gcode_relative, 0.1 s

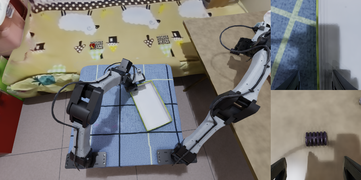R 466 -570 345, 65 -31 -70, -43 -90 0, 70. L 409 -30 81, 16 -46 -87, -94 -34 1, 39. Camera -1 -6 865, 44 -3 -90, -4 -100 2

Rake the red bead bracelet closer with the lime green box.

T1 G91 G1 X0.0 Y0.0 Z0.0 A0.0 B0.0 C0.0 S69.9
T2 G91 G1 X-0.1 Y0.1 Z-0.7 A0.1 B0.1 C-0.2 S34.0
